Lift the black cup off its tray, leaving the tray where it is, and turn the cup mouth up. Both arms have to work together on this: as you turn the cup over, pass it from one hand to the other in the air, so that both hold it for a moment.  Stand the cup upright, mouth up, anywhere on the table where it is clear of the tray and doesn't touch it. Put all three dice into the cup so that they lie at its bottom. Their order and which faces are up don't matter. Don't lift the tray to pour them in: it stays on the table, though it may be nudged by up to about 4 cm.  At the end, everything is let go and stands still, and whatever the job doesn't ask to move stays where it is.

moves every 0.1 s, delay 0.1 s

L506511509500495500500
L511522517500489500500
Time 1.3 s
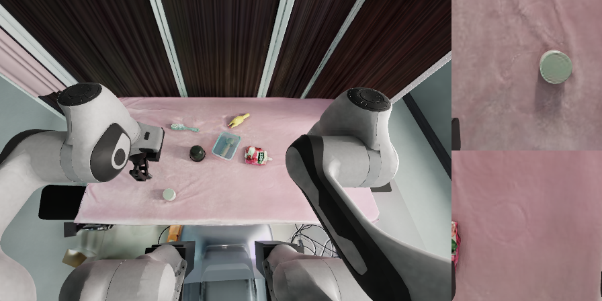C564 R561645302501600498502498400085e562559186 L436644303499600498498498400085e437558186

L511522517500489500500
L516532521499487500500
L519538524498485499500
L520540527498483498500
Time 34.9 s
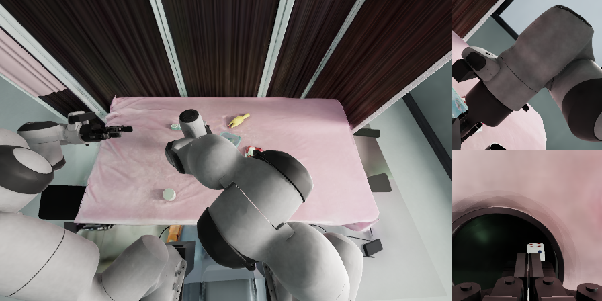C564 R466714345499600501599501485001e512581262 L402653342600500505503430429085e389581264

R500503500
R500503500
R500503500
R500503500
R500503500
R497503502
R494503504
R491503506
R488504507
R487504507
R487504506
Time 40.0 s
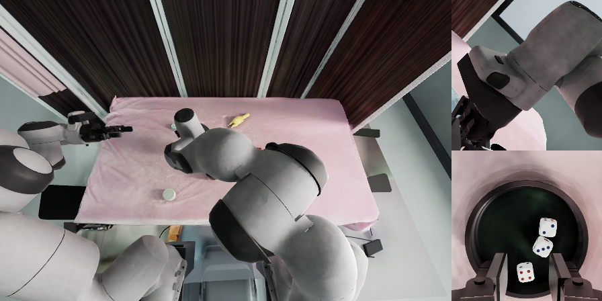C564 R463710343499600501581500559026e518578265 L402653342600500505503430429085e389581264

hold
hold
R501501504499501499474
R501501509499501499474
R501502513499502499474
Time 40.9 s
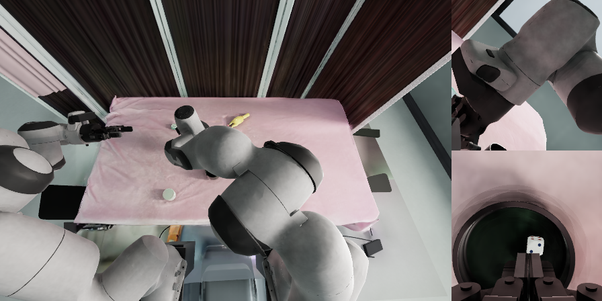C564 R463711347499600501582500558001e517580267 L402653342600500505503430429085e389581264

R497505504
R496504503
R497504502
R499506500
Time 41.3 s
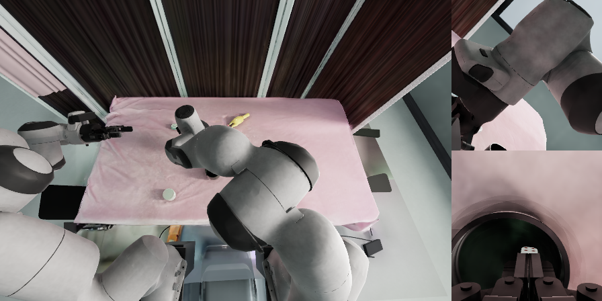C564 R463713349499600502582500557001e516582268 L402653342600500505503430429085e389581264

R500506498
R501506496
R501504496
R501504496
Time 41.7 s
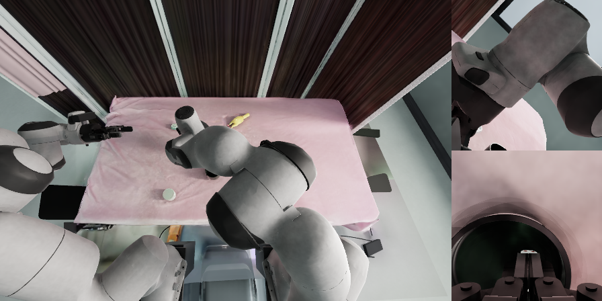C564 R463714349500600501582500557001e516583269 L402653342600500505503430429085e389581264

R501504496
R501504496
R501504496
R501504496
R501504496
R501504496
R501504496
R501503496
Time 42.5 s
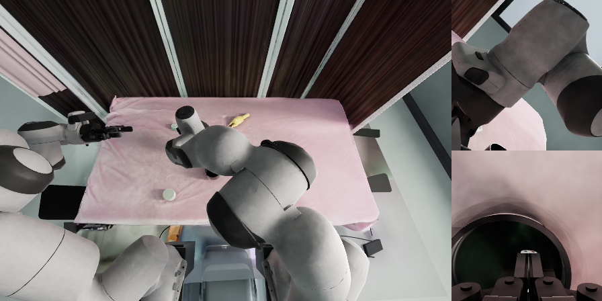C564 R463714348499600501582500557001e516583269 L402653342600500505503430429085e389581264

R501503496
R501503496
R501503496
R501503496
R501503496
R499503496
R497503497
R495503497
R492503498
R490503498
R487503499
R487504499
R488504500
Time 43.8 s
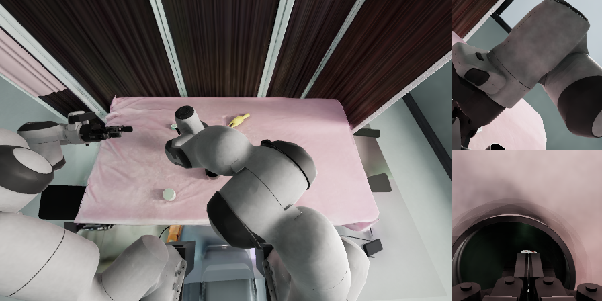C564 R462714348499600501582501558001e516583269 L402653342600500505503430429085e389581264

R492496499
R495488497
R495485499
R494482501499500499499
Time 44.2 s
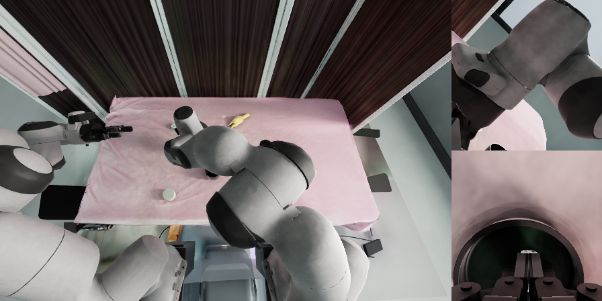C564 R461714348498600501582501558001e516583269 L402653342600500505503430429085e389581264

R497483497500498499522
R500484494500497499522
R503486491500497499522
R506487489500496499510
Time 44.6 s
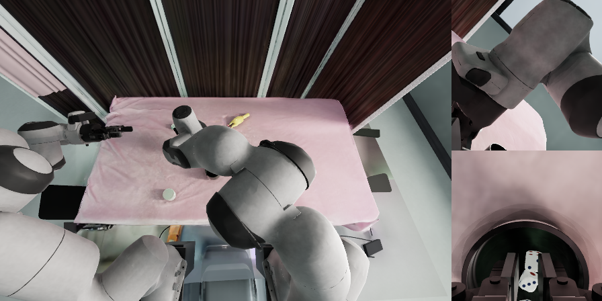C564 R459713348498600500581501558018e516583269 L402653342600500505503430429085e389581264

R508488487500496499500
R509487486500495499500
R509487487501495500500
R507487489501495500500
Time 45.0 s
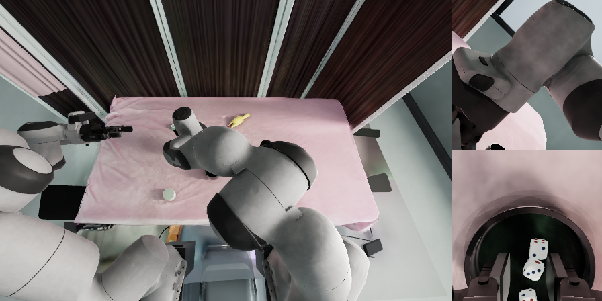C564 R460714345499600499580501560023e516582268 L402653342600500505503430429085e389581264

R506486493502496500500
R504487495502497500500
R503487498502497500500
R503487498502497500500
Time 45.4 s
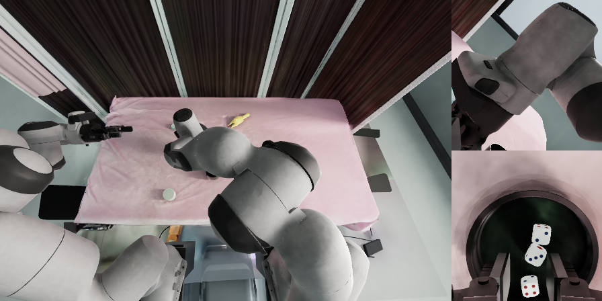C564 R462714343499600499579501561023e517581268 L402653342600500505503430429085e389581264

R502487498502497500500
R502488498
R502491498
R501495498
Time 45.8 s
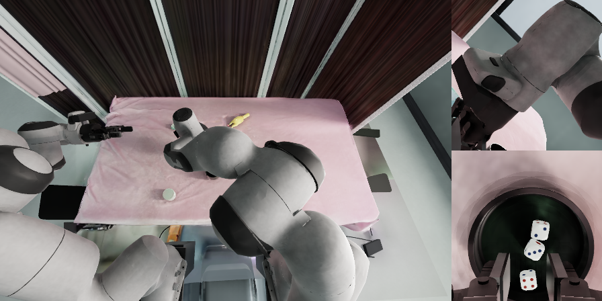C564 R462711343499600500578501562023e518579267 L402653342600500505503430429085e389581264

R501500500
R501503501
R501504502
R501503503
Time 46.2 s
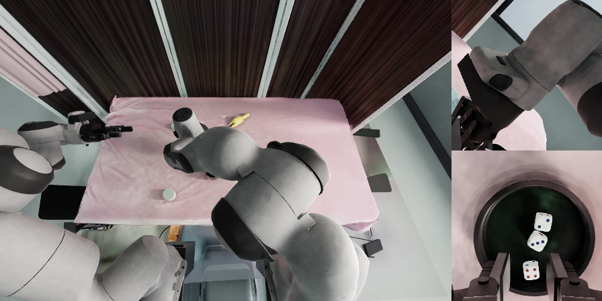C564 R462710342499600500578501563023e519578266 L402653342600500505503430429085e389581264

R500502503
R499502503
R499502503
R498502502
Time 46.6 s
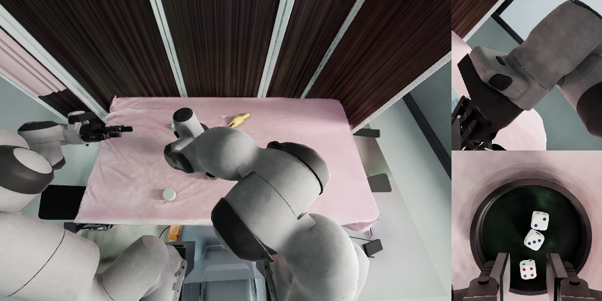C564 R463710342499600500578500563023e518578266 L402653342600500505503430429085e389581264

R498502502
R498502502
R498502502
R498501503
R498501503
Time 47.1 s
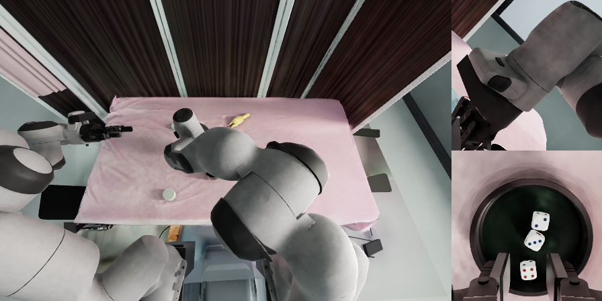C564 R463710342499600500578500563023e518578266 L402653342600500505503430429085e389581264

R498500502
hold
hold
hold
